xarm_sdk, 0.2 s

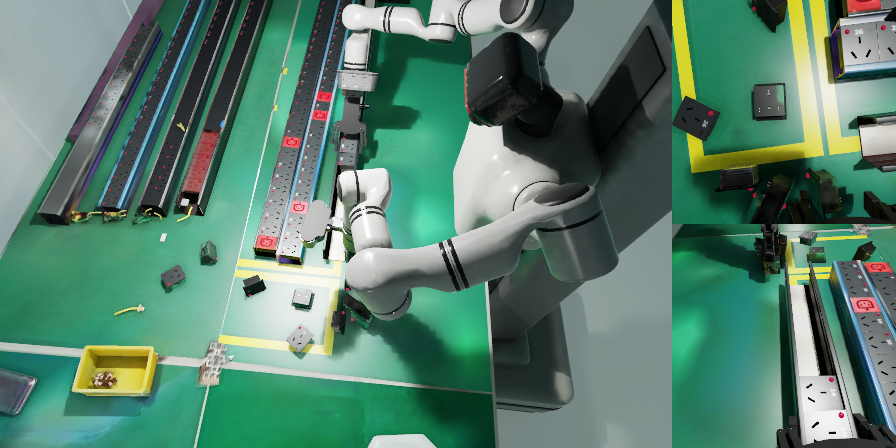R 322 -262 70, 1 57 -82, 100 -1 0, 61. L 272 109 68, 0 2 -100, -14 -99 -2, 61. Camera 262 546 1014, 6 -51 -86, -99 -11 0
right.set_servo_cartesian([322.0, -262.1, 70.4, -179.8, -35.0, 89.2])
right.set_gripper_position(836)
left.set_servo_cartesian([271.9, 108.7, 68.2, -178.8, 0.0, -7.9])
left.set_gripper_position(835)

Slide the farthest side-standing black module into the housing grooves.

right.set_gripper_position(281)
left.set_servo_cartesian([272.9, 118.7, 72.9, -186.2, -1.5, -12.2])
left.set_gripper_position(837)
